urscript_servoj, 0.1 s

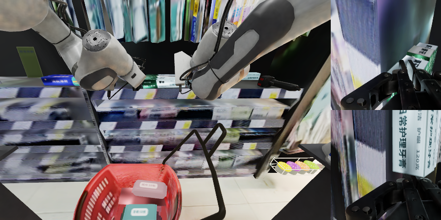R joints -51 -56 117 -137 50 183 123, 414 -136 30, 78 10 -62, 62 1 78, 7. L joints -129 59 62 -137 -33 191 36, 414 114 29, 83 -15 -54, 55 0 84, 8. Camera -217 -4 198, 88 -2 -47, -2 -100 1
servoj([-0.8857, -0.9741, 2.0495, -2.3869, 0.8719, 3.1973, 2.1435]) # right
rq_move(234) # right
servoj([-2.2435, 1.0366, 1.0826, -2.3993, -0.5676, 3.3317, 0.6198]) # left
rq_move(231) # left

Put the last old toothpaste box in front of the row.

servoj([-0.8797, -0.8323, 2.0342, -2.4892, 0.8604, 3.2722, 2.0669]) # right
rq_move(232) # right
servoj([-2.2479, 0.9476, 1.0958, -2.4963, -0.5447, 3.4097, 0.6539]) # left
rq_move(232) # left
